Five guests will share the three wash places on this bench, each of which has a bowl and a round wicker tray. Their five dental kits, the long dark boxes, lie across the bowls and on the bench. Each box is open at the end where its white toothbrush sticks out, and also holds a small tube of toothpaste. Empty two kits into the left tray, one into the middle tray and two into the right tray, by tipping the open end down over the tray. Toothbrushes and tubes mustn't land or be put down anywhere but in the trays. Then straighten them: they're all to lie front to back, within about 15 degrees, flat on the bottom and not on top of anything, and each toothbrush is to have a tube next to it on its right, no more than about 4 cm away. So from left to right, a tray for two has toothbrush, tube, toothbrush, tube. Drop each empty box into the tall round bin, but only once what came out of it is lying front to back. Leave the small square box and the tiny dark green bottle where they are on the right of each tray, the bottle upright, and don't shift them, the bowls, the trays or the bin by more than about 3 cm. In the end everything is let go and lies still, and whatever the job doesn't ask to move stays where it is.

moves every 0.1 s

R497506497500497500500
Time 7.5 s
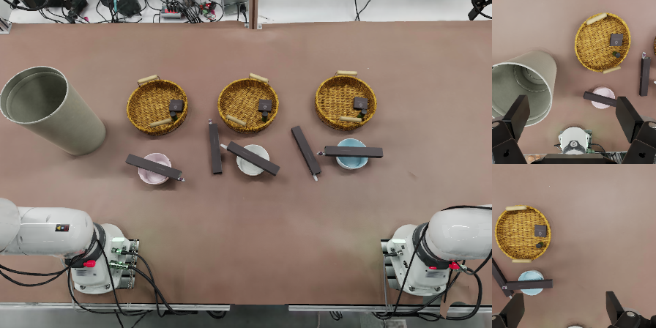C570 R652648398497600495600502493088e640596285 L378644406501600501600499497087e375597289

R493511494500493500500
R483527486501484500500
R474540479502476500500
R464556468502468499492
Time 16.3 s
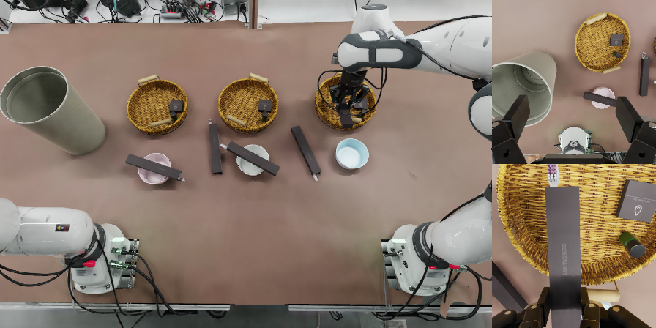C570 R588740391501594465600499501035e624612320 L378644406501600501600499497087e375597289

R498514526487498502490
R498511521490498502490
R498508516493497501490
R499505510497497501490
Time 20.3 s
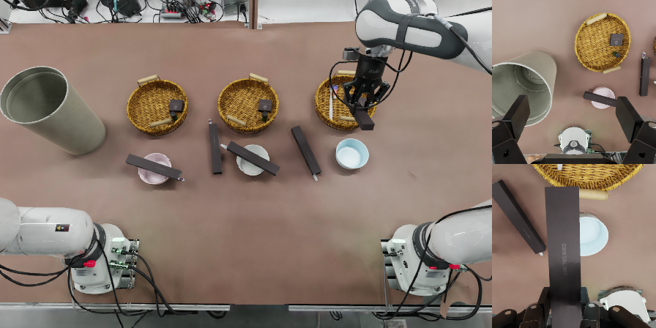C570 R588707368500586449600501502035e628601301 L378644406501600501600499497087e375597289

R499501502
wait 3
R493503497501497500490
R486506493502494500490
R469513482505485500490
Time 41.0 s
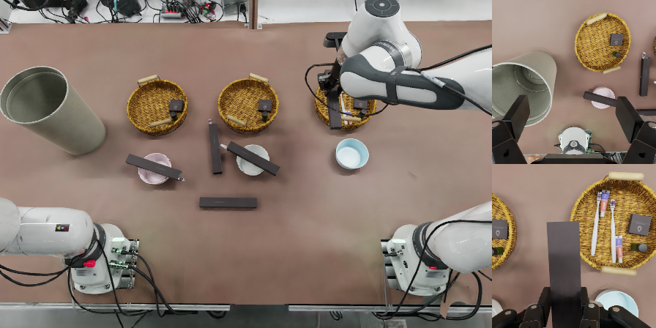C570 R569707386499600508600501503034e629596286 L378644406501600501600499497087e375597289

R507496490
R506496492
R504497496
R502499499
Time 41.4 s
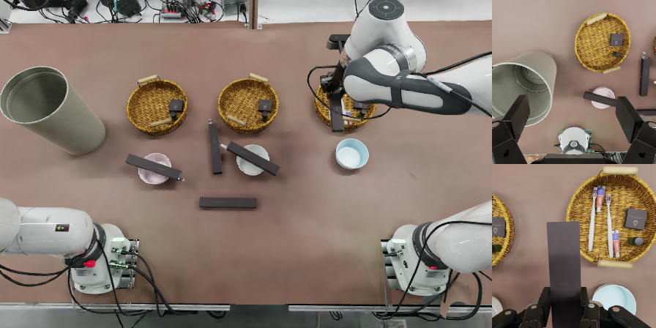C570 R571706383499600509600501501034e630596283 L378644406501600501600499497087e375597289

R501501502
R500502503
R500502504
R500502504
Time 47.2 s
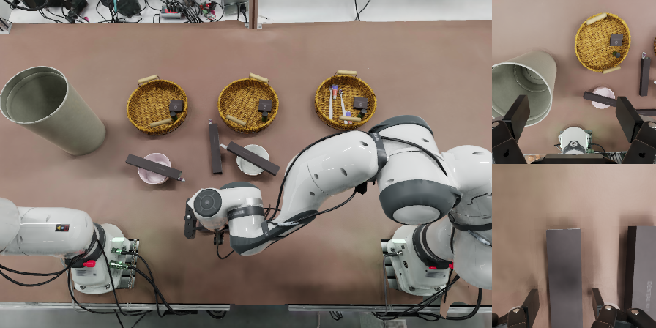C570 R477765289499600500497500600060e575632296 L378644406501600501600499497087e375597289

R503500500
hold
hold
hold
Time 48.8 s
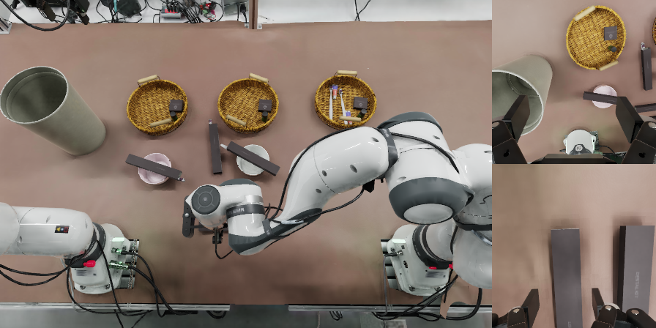C570 R476756289500600500499500600060e578627295 L388652401501600502598499482085e376596281

R512423508 L562556429508528498493
R522423514500500501500 L563559425508529497500
R540439528500500503500 L562560426508528495495
R556454539500501505500 L560560427508528495500
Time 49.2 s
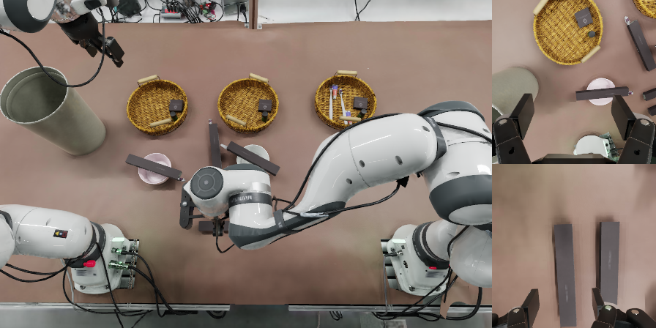C570 R481734293498600499499501600060e590615293 L408669383504600507589500455078e375596263

R571469550501502506500 L559559430508528494495
R578477555501502507500 L559558431507528494500
R582480557502503508500 L559557432507528494495
R582479557502503508500 L559556434507528494500
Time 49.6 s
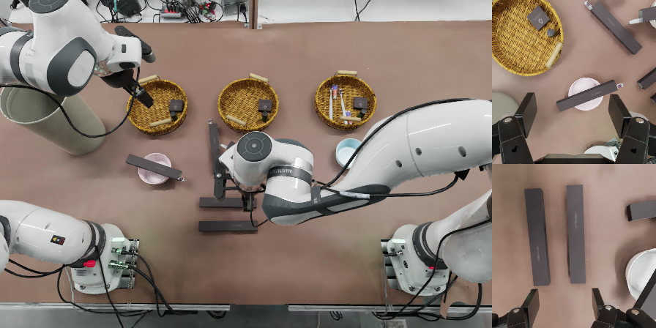C570 R503728309494600497502503600060e607603288 L427686364510599510572500431073e371598251

R580477556503503509500 L559555435507528493494
R578475556503503509500 L559554436506528493500
R576474557504503510500 L558554437505528492495
R575473558504503510500 L558553438505528492500
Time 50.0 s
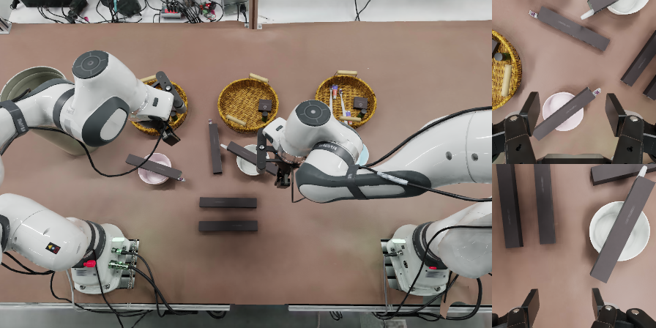C570 R527724325487599497505504600060e623597277 L446703346519598511549500413068e367599249

R573472559505502510500 L558553439504528492495
R571472558505502510500 L559555440503528493500
R569472558504502510500 L561558442502528493494
R569472557504503510500 L562561443501528494500
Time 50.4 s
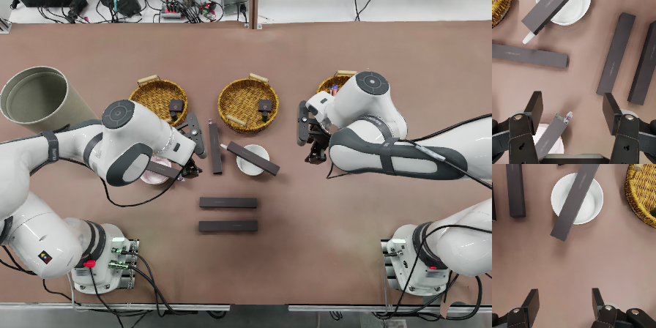C570 R551719343480598500508502600060e633595268 L463717327529595508522501402062e368597256

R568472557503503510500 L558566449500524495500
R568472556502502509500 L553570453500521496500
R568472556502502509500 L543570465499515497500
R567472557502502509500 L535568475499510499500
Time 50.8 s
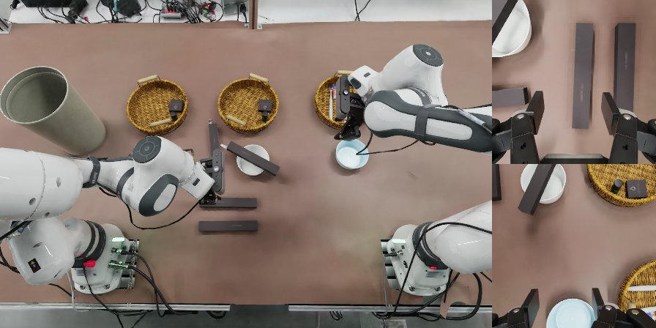C570 R575714360473596502511501599060e640595264 L477735312535594501501501400061e384596272

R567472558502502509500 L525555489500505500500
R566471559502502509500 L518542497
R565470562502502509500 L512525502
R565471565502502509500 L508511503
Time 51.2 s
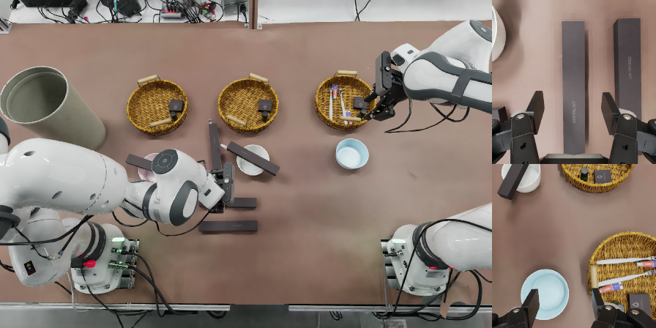C570 R597708374465594505515500599060e643595265 L482748309534594499497500400061e400599280

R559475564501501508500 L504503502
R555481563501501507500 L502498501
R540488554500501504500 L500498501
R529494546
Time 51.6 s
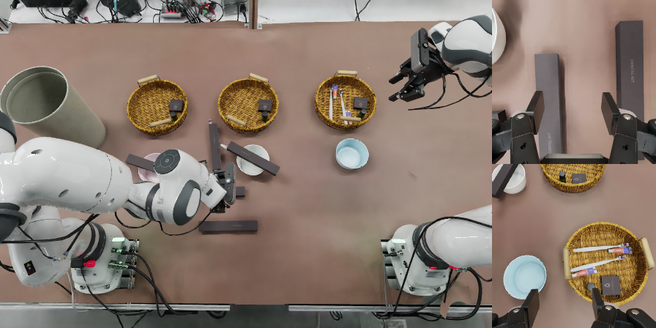C570 R613702385459591507517500599060e645595270 L483749310534594499498500400061e402600281

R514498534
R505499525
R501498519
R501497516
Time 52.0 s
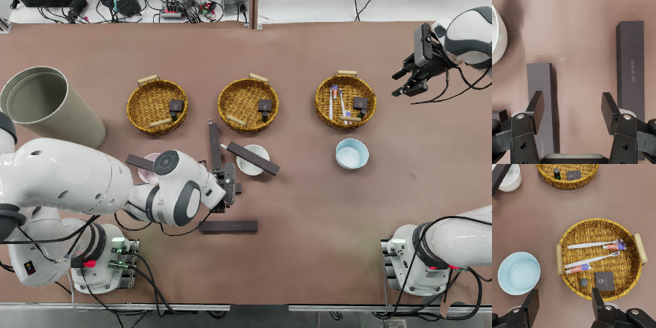C570 R617702389459591506517501599060e643595275 L483749310535594500498501400061e402600281

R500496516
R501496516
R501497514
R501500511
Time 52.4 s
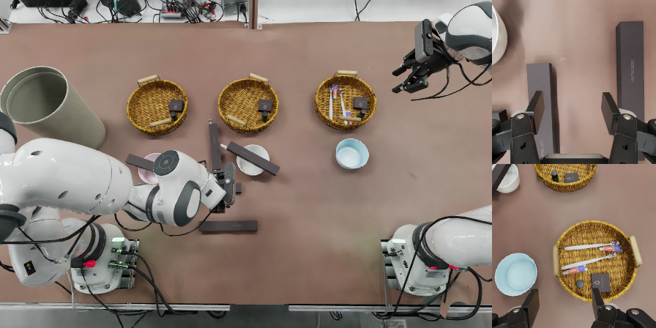C570 R617701392459591507517500599060e643595276 L483749310535594500498501400061e402600281

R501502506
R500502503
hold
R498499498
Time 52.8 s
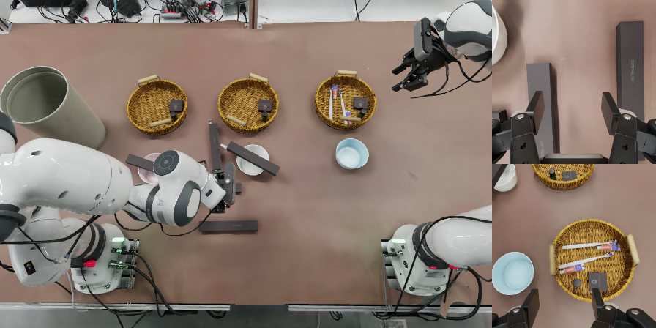C570 R617702394459591506516501599060e642595279 L483749310535594500498501400061e402600281

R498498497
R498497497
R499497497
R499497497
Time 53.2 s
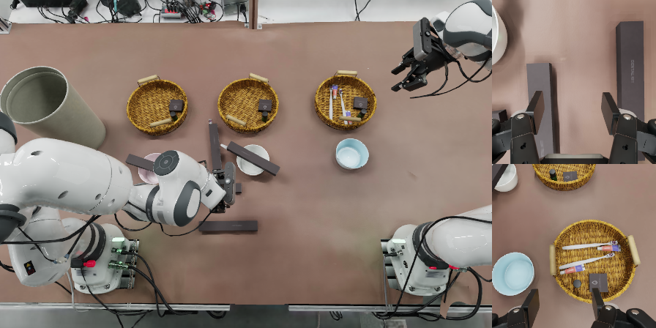C570 R617702394459591506516501599060e642595279 L483749310535594500498501400061e402600281

R500497497
R500497497
R500497497
R500498497 L499500504
R500499497 L498501508
R500500497 L494503517
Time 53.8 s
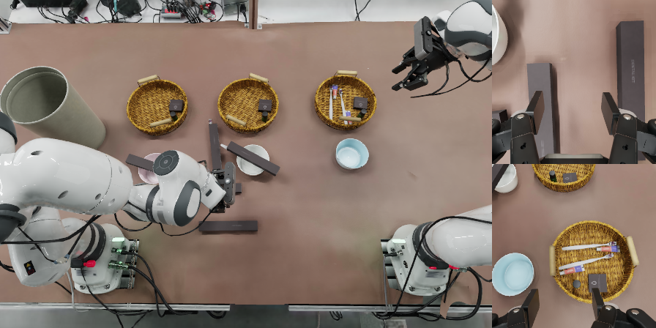C570 R617701394459591506516500599060e643595278 L483749310535594500498501400061e402600281

R500501497 L492505527500499500500
R500502497 L490506534
R500501498 L489508537499498500500
L491509530
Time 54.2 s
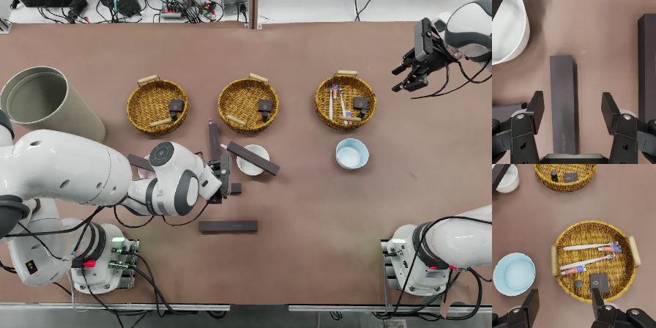C570 R617701393459591506516501599060e643595278 L480748318535594503499503400061e401600282

L494510522497499501500
L498510513497499501500
L500510507497500501500
L500511504497501501500
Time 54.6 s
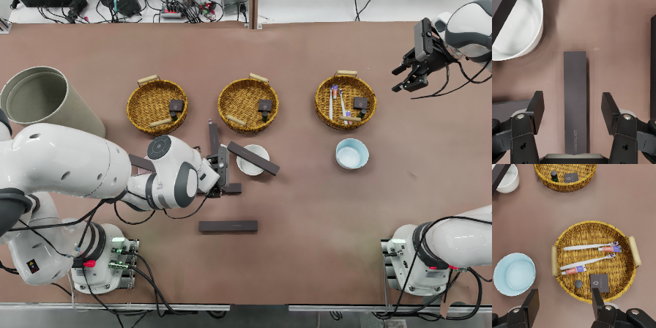C570 R617701393458591506516501599060e643595278 L479748323536593503501503400061e401600284

L500511503497501501500
L500510503497500501500
L500510503
L501509503
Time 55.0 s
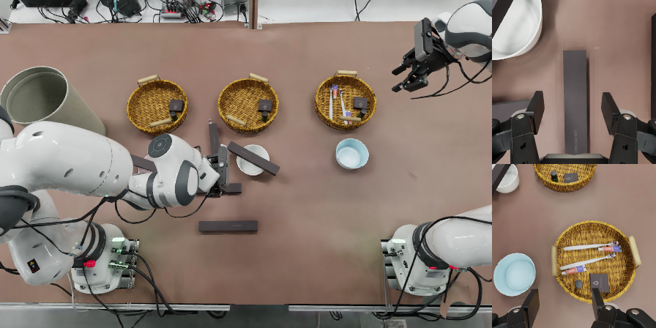C570 R617701393458591506516501599060e643595278 L478750323535594501500501400061e402600285

L501507502
L501504501
hold
L500499498
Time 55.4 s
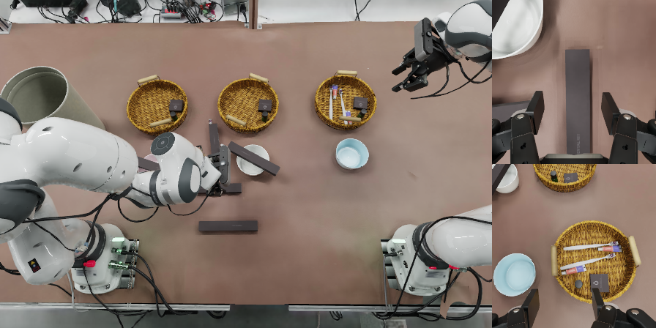C570 R617701393459591506516501599060e643595278 L479752324535594500501500400061e404601287

L500497498
L499497498
L499497499
L499497499
L499497499
L499497500
L498497500
L498497500
L498502500
L498508500
L498520499501499500500
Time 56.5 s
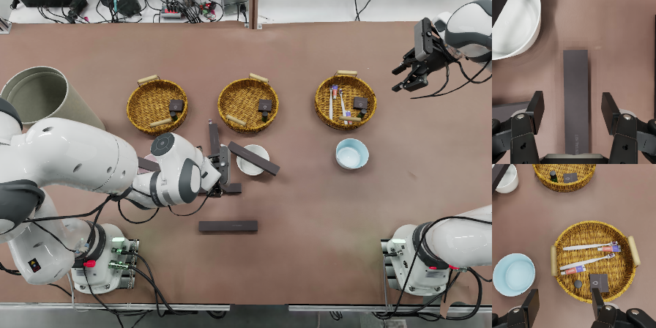C570 R617701393459591506517501599060e643595278 L479752323535594500500500400061e404602287

L499532500501498501500
L501539501
L503543503500498502500
L504538505500498502500
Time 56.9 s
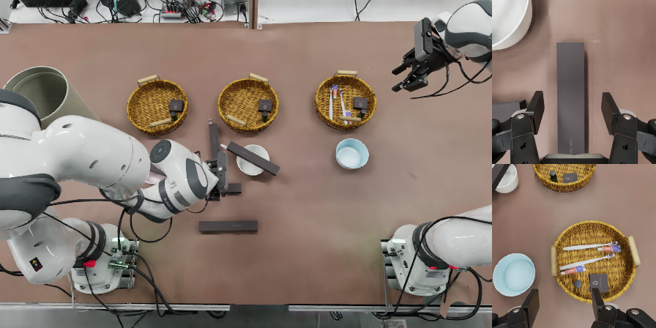C570 R617701393459591506517501599060e643595278 L478758322537593500501500400061e409604290

L504531506500498503500
L503522507501499503500
L501515506501499503500
L499511505501499502460
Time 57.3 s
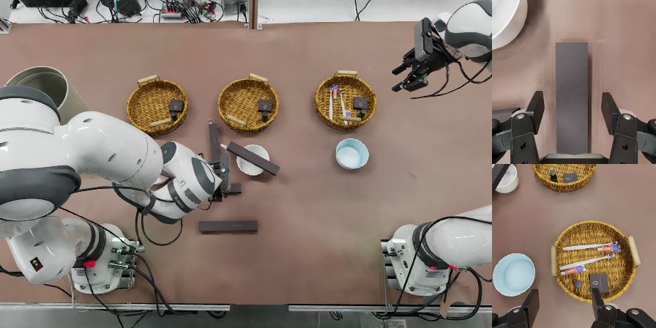C570 R617701393459591506517501599060e643595278 L479762322536593500501499400061e413607294

L498509505501499502460
L498508504501499502460
L498507504501499502460
L498506503501499502466
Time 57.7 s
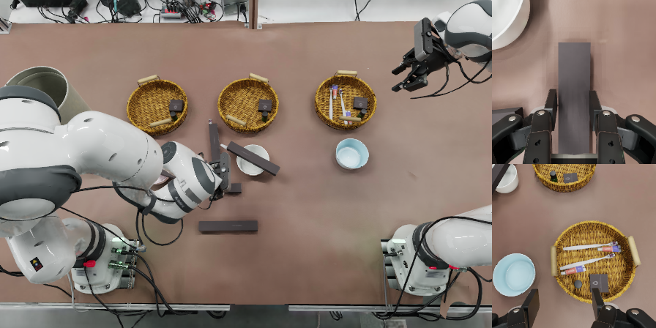C570 R617701393459591506516501599060e643595278 L479762323536593501502500400034e413607294

L498504502501499502466
L500503500500499502466
L503502498
L509497494
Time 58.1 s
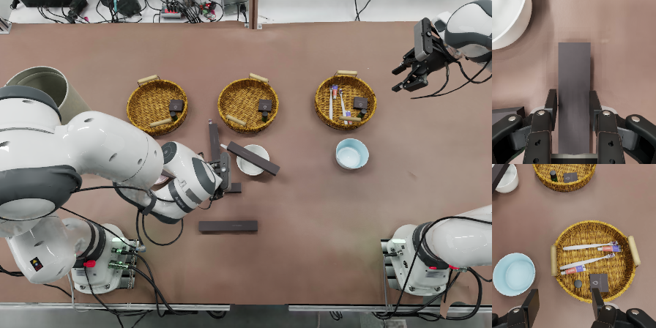C570 R617701393459591506516500599060e643595278 L479762323535593501502501400034e414607294

L514492491
L517480488
L517468486
L510451486
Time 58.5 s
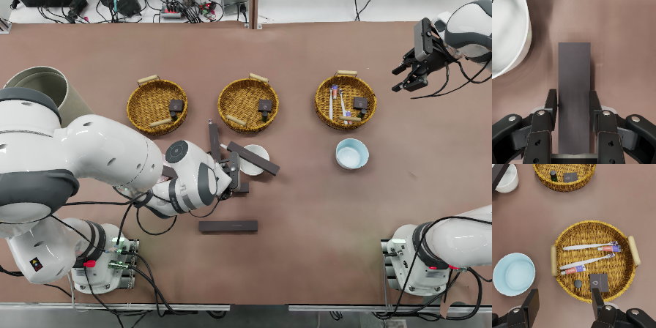C570 R617701393459591506516500599060e643595278 L487758322535594501502501400034e412606292

L499455485
L491444484
L475438489499496503490
L464431496498492506490
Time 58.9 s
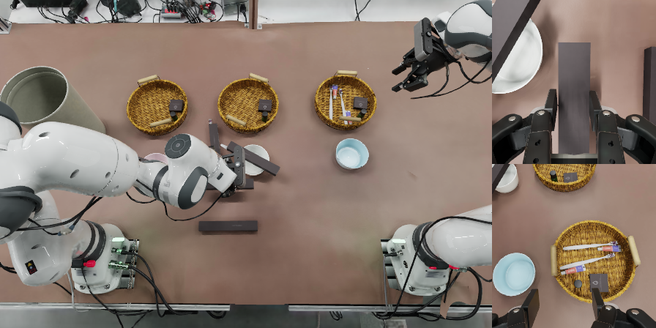C570 R617701393459591506516500599060e643595278 L490744322534594503503502400034e401600284

L443433506497484510490
L427436513497478513490
L412444522497472515490
L406450527497469517490
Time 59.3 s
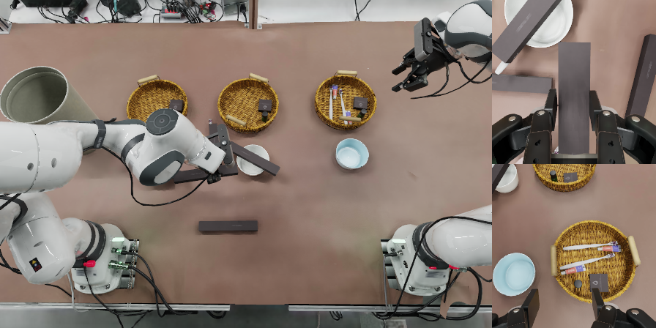C570 R617701393459591506516500599060e643595278 L474725328523597504523498403034e380595273

L404455529496468518490
L406457529495467518490
L409458530494467518490
L413457533493467518490
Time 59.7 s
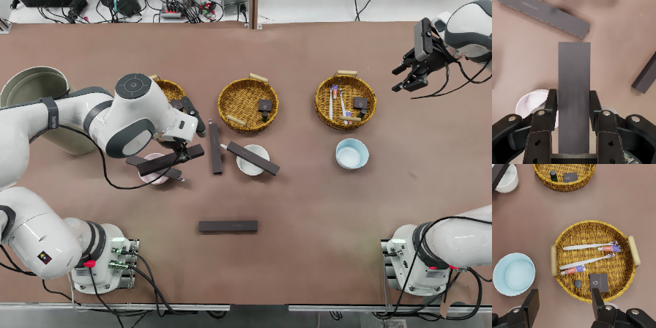C570 R617701393459591506516500599060e643595278 L448713338506600500552497415034e368596261

L422459532493470516490
L429462531493472515490
L446472524494478512490
L458479517496483510490
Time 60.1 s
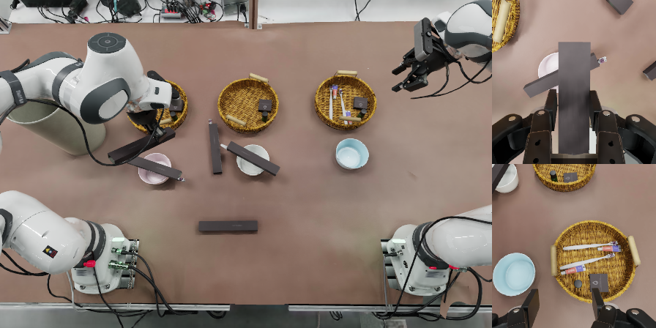C570 R617701393459591506516500599060e643595278 L430703346497600492572496430034e367597258

L474488510498489508490
L483495505499493507490
L488498503500496507490
L490500503500497507490
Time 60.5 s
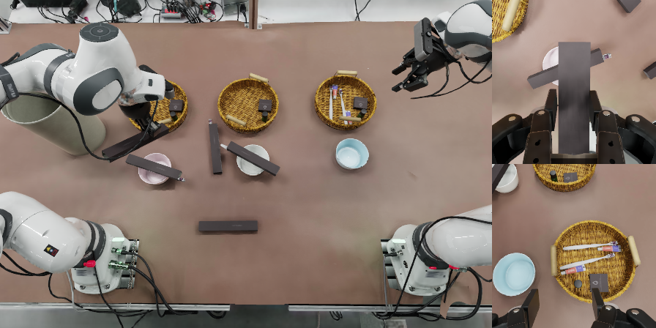C570 R617701393459591506516500599060e643595278 L427701347496599490575496434034e367597258

L490500503501497507490
L491499504501497506490
L494499503500498505490
L497500502500499503490
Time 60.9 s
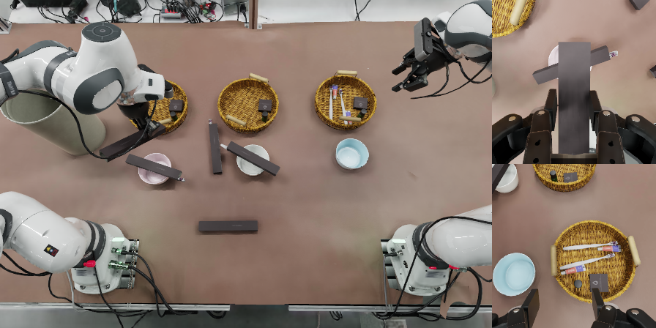C570 R617701393459591506516500599060e643595278 L424700348492599490577500436034e367597259

hold
hold
hold
hold
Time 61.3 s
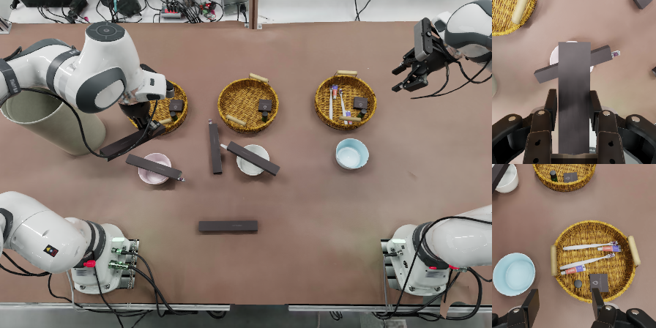C570 R617701393459591506516500599060e643595278 L424701348490599490577501436034e368596260

hold
hold
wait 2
L493496503500498500490
L487492506499496501490
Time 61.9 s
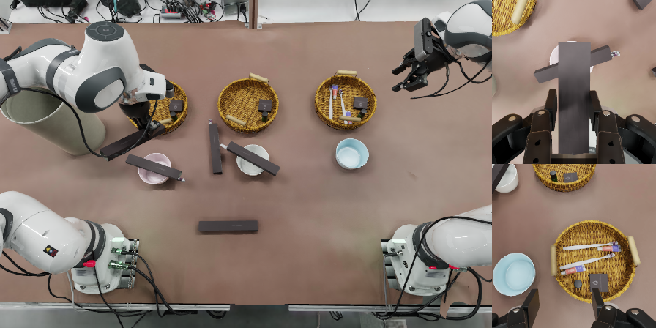C570 R617701393459591506516500599060e643595278 L424701348491599490577501436034e368596260

L469483515497491502490
L454475523495487504490
L436466533493482504490
L426461539491479505490
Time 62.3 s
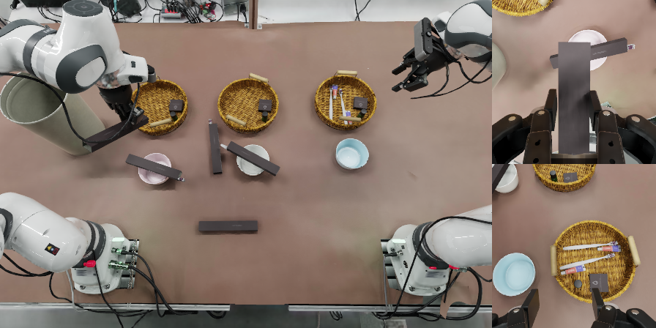C570 R617701393459591506516500599060e643595278 L410693354489598484585501447034e367596262

L422459543490477505490
L422459545489477505490
L423461546488478504490
L424463547488479503490
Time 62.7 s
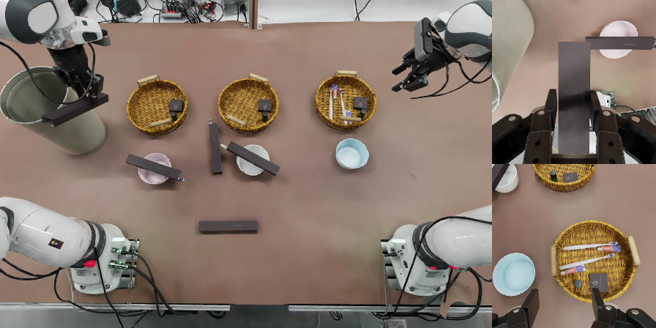C570 R617701393459591506516500599060e643595278 L388681364490596473594501467034e369595268

L422469546488480502490
L419475545488482501490
L417485542489484500490
L415493539490486499490
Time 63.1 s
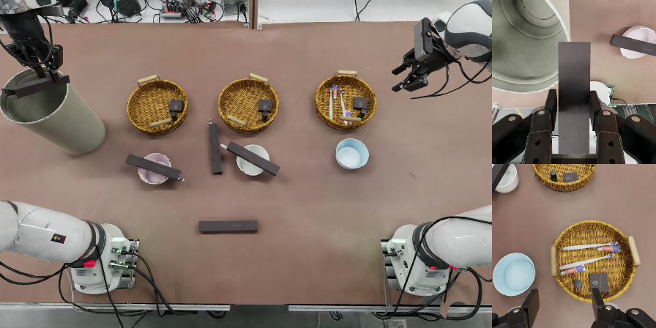C570 R617701393459591506516500599060e643595278 L360672376495592461600503492034e372597287

L425508535491490499490
L435520531493493498490
L454532526495497497490
L469539521497500496490
